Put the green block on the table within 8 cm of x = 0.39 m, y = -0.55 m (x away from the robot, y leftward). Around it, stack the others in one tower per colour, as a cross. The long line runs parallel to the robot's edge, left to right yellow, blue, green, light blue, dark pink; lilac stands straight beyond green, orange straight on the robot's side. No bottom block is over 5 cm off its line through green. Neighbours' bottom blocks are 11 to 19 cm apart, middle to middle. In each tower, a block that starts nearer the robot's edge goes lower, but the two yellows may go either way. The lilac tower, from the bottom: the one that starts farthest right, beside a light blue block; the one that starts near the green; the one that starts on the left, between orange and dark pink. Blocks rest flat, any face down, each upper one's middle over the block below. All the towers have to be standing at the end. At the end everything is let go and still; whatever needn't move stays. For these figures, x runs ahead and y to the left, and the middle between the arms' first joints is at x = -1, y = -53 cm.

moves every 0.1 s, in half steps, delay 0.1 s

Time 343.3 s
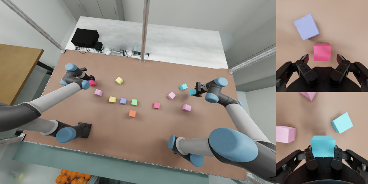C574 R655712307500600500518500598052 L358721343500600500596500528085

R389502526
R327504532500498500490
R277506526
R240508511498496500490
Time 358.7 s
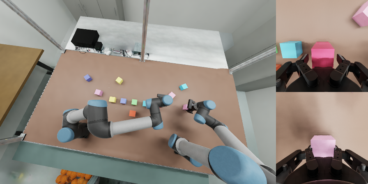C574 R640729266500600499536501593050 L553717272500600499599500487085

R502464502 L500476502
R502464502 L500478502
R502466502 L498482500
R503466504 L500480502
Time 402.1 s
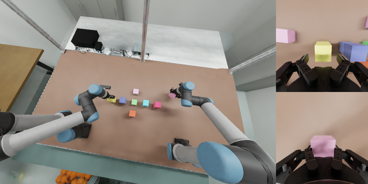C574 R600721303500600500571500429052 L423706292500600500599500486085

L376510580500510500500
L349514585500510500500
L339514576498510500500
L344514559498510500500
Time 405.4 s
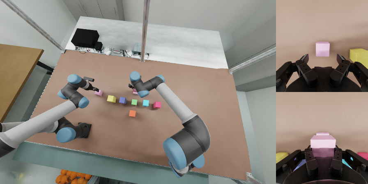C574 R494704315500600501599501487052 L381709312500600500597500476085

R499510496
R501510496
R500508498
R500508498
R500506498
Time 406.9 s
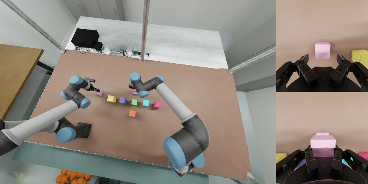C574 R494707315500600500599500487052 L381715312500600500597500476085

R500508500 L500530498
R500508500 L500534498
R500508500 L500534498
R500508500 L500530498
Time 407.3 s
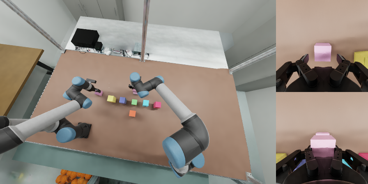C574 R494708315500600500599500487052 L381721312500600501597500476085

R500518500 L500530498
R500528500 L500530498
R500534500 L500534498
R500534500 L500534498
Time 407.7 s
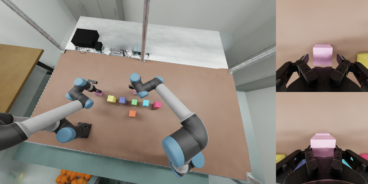C574 R494712315500600500599500487052 L381726312500600501597500476085

R502534500 L500534498
R502534498 L500532498
R500526500 L499524496
R500518500 L500518498
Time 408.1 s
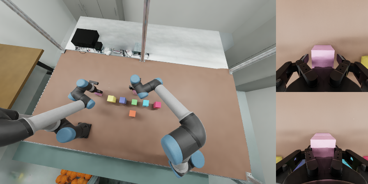C574 R494717315500600500599500487052 L381732312500600500597500476085

R500508500500500500534 L500508498498502500460
R500502500500500500534 L500504498498502500460
R500500500500500500534 L500500498500500500460
R500500500500500500525 L500500500500500500460
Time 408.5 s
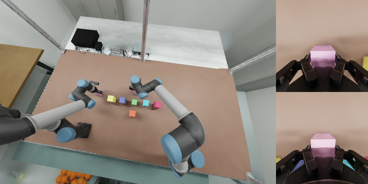C574 R494718315500600500599500487072 L381733312500600500597500476053

R500500500500500500513 L500500500500500500460
L500500498500500500460
L500500498500500500460
L500500500500500500460
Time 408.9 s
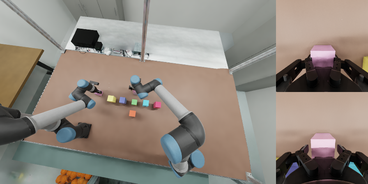C574 R494718315500600500599500487085 L381733312500600500597500476051

hold
hold
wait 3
R500488500 L500488500
R500476500 L500476500
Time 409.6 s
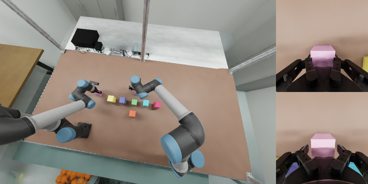C574 R494718315500600500599500487085 L381733312500600500597500476051

R500466500 L500466500
R500464502 L502468502
R500462502 L502468502
R500460502 L502466502
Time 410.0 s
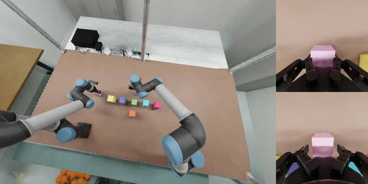C574 R494713314500600499599500487085 L381727312500600500597500476051

R500458502 L500464500
R500458502 L502464502
R500460502 L502468502
R500472502 L502480502
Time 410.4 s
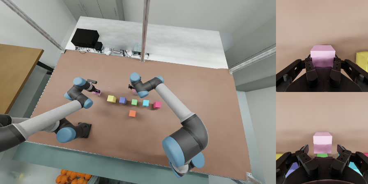C574 R494708314500600499599500487085 L381721312500600500597500476051

R500484502 L500490500
R500490500 L502498502
R500490500 L502498500
R500490500 L500498500
R500492502
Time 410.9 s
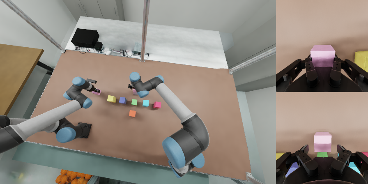C574 R494706315500600500599500487085 L381720312500600500597500476051

R500494500
hold
hold
hold
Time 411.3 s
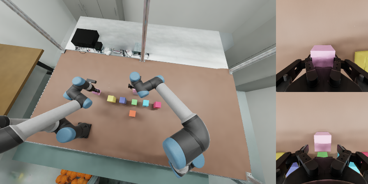C574 R494706314500600500599500487085 L381720312500600500597500476051

hold
R515494503
R552476507
R609452508
R663430503500504500500
R707418489500506500500
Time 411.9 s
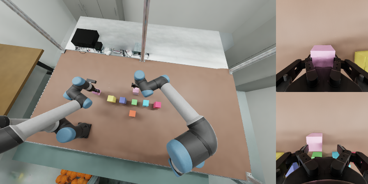C574 R510698316500600500599500487085 L381720312500600500597500476051

R736414465500508500500
R753418436500506500500
R751430405500508500500
R738446379500508500500
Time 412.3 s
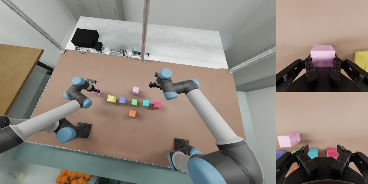C574 R555683305500600500598500482085 L381720312500600500597500476051

R714466359500508500500
R684486348500506500500
R649504349500506500500
R615516359
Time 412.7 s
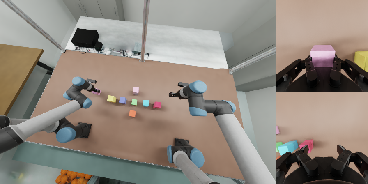C574 R590679279500600501597500477085 L381720312500600500597500476051

R582524381498504500500
R554524409
R530518444498504500500
R514510475
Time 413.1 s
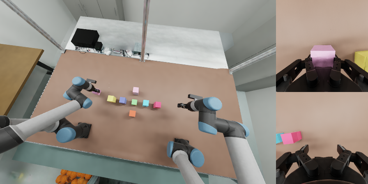C574 R602683261500600500597500476085 L381720312500600500597500476051

R503504493
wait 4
L511498506
L536488520
L576476537500498500490
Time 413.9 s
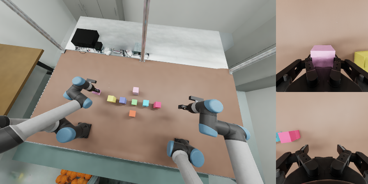C574 R602683260500600500597500475085 L383719313500600500597500476051

L619464549500496500490
L659456556
L691448555500496500490
L715444544500494500490
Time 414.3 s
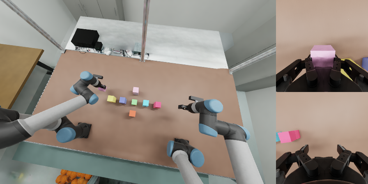C574 R602683260500600500597500475085 L408711323500600500598500478051

L731442529500492500490
L740442509498494500490
L738444489498496500490
L730448468498496502490
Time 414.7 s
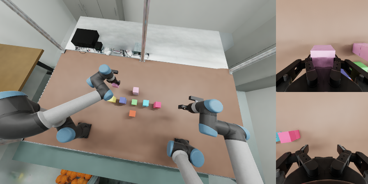C574 R602683260500600500597500475085 L450700327501600500599499483051

L711454453500494502490
L685462446
L652470444500496500490
L615480451
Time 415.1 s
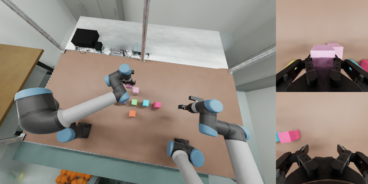C574 R602683260500600500597500475085 L485691319500600500599500486051

L573490464
L535500481
L512504490
L507506493
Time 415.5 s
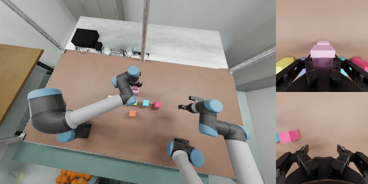C574 R602683260500600500597500475085 L493689315500600500599500487051

L505506493
L507504493
L505504493
L505502495
hold
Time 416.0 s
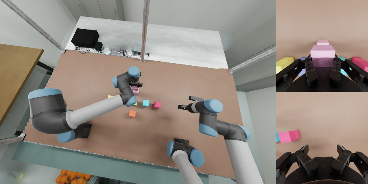C574 R602683260500600500597500475085 L493690315500600500599500487051

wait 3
L500512500
L500524500
L500534500
L500534500
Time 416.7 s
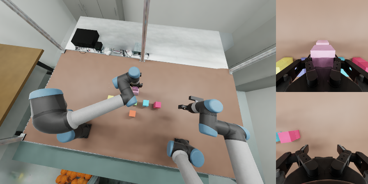C574 R602683260500600500597500475085 L494693314500600500599500487051

L500534500
L498534500
L498536500
L498536500
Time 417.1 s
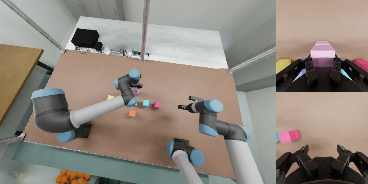C574 R602683260500600500597500475085 L494699315500600500599500487051

L498526500
L498518500
L498510500500498500534
L498506500500498500534
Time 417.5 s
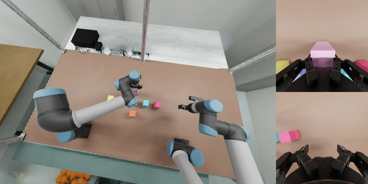C574 R602683260500600500597500475085 L494702315500600500599500487051

L498502500500498500534
L498502500500500500527
L498502500500500500515
hold
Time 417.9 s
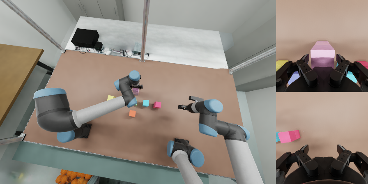C574 R602683260500600500597500475085 L494703314500600500599500487085

hold
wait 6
L500486500
L500474500
L500466500
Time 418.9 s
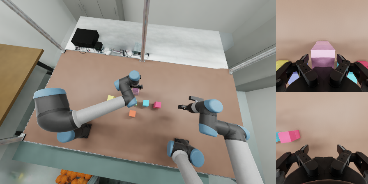C574 R602683260500600500597500475085 L494701314500600500599500487085

L500466502
L502464502
L502462502
L502460502
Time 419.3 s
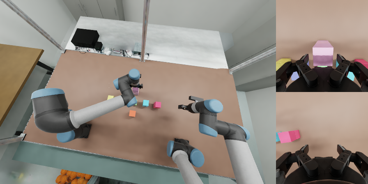C574 R602683260500600500597500475085 L494696314500600500599500487085

L500460500
L500464502
L500476502
L502486502
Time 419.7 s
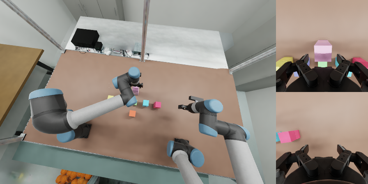C574 R602683260500600500597500475085 L494691314500600500599500487085

L500492502
L500492502
L500494500
hold
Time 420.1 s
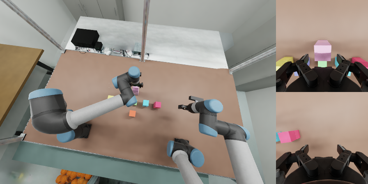C574 R602683260500600500597500475085 L494690314500600500599500487085

hold
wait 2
L488496502
L453482509500504500500
L401464514500508500500
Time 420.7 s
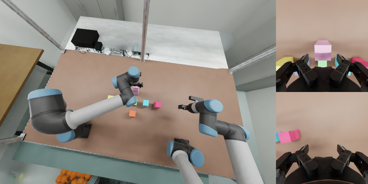C574 R602683260500600500597500475085 L492689314500600500599500487085

L347448518500510500500
L301444512500512500500
L266446500500514500500
L243456482500516500500
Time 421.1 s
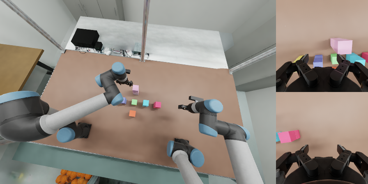C574 R602683260500600500597500475085 L459679316500600500598500478085

L233470461500518500500
L235490443500518500500
L249510428500518500500
L274526419500514500500
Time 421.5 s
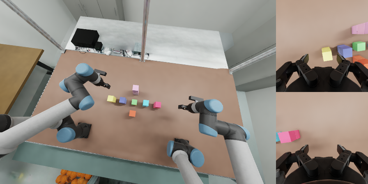C574 R602683260500600500597500475085 L412675306500600500594500467085

L304536418500514500500
L342542423500512500500
L383538438500510500500
L428528460
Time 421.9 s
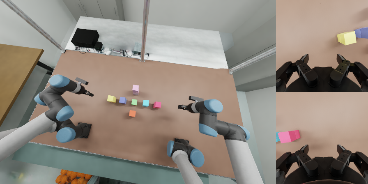C574 R602683260500600500597500475085 L381682292500600500591500459085

L467514484
L487508496
L496504501
L496504501
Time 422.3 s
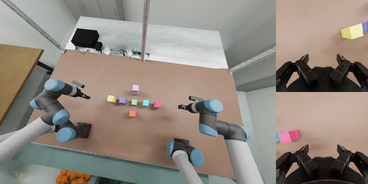C574 R602683260500600500597500475085 L377683290500600500591500458085

L496504501
L496504501
L496504501
hold
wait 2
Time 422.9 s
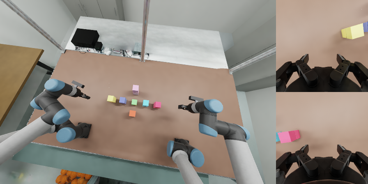C574 R602683260500600500597500475085 L377683290500600500591500459085

hold
hold
hold
hold
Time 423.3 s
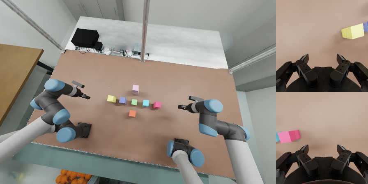C574 R602683260500600500597500475085 L377684290500600500591500459085

hold
hold
hold
hold
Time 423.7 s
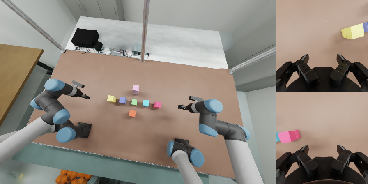C574 R602683260500600500597500475085 L377684290500600500591500459085

hold
hold
hold
hold
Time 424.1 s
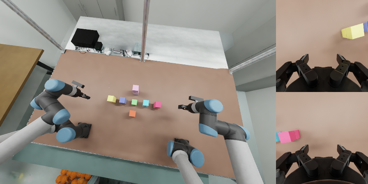C574 R602683260500600500597500475085 L377684290500600500591500459085

done
